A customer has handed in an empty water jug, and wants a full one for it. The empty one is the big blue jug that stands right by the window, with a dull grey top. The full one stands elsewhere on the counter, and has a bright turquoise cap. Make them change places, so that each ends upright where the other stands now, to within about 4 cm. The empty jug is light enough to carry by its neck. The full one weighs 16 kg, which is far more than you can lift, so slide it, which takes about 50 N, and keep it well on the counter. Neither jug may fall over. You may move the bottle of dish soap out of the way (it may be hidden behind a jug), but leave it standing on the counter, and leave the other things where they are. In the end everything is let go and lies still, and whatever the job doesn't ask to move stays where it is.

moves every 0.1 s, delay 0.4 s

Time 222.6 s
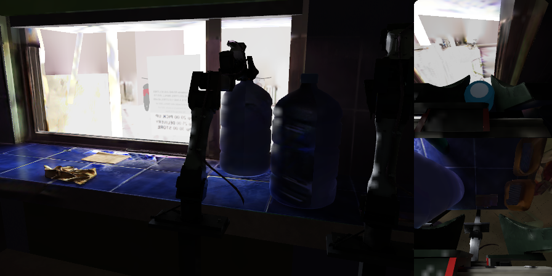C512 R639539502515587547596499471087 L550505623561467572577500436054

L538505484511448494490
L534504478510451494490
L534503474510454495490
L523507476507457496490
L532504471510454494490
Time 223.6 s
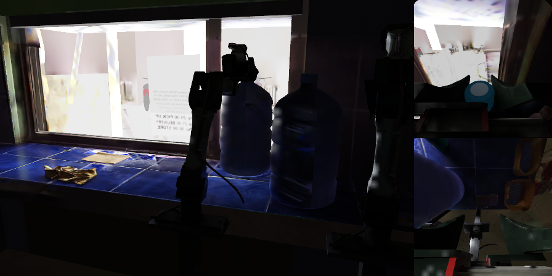C512 R639539502515587547596499471087 L548504623544458579588500452055

L524506481497497503490
L531504479497499503490
L523504483497498503490
L520503485497499503490
L521502487498501503490
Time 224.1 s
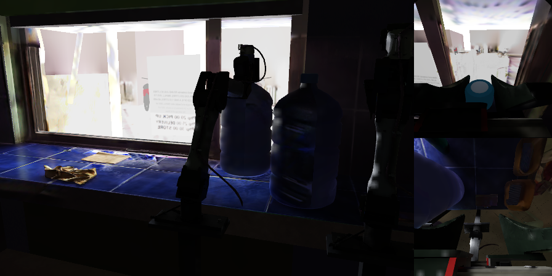C512 R639539502515587547596499471087 L545504623518456588598497479055

L522502487498502504490
L523501488499503503490
L523500489499503503490
L524500491499504503490
L500500500500500500490
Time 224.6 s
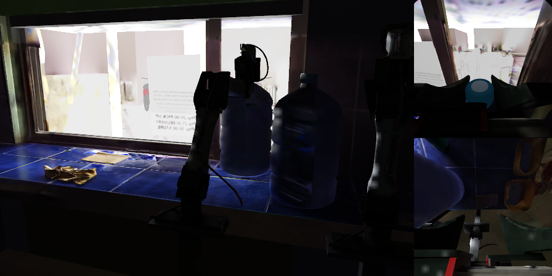C512 R639539502515587547596499471087 L544505622512458590599497485056

hold
L502500499
L502500499
L502500499
L502500499
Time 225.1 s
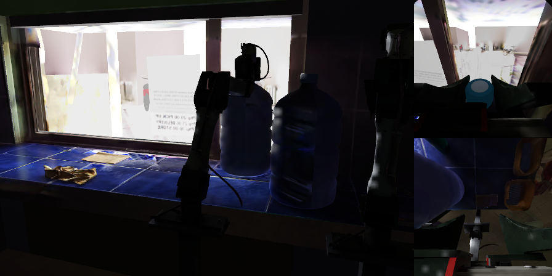C512 R639539502515587547596499471087 L544505623511460591599497487055

L502500499
L502500499
L502501499
L502501499
L502501499
hold
L503500498500505501514
L504499497500510501511
L506501495500517502509
L507503492499521502500
L506503491499524501500
L505494487500525500500
L504495487500526500500
L504497487499526500500
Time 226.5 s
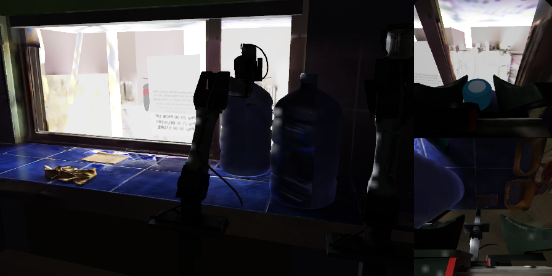C512 R639539502515587547596499471087 L546506623519460590598499479066

L504498487498526500500
L505498486498526500500
L506497486498526500500
L506497487498526500500
L507496488499527500500
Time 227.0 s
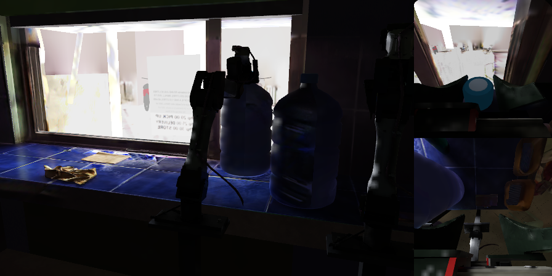C512 R639539502515587547596499471087 L548507622543460581588499453066

L507498489499527501500
L505501490498524501500
L504502490497521501500
L503500491497514501500
L500498493498509500500
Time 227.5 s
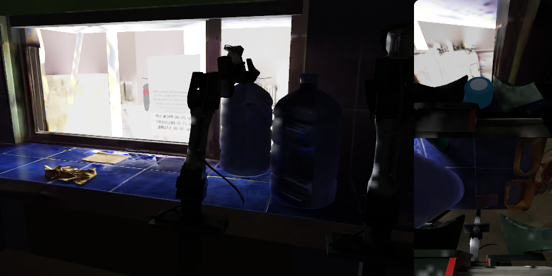C512 R639539502515587547596499471087 L550506620564460566571499430066

L498497495499505500500
L496497497499503500500
L497496498
L498494499
L500494500
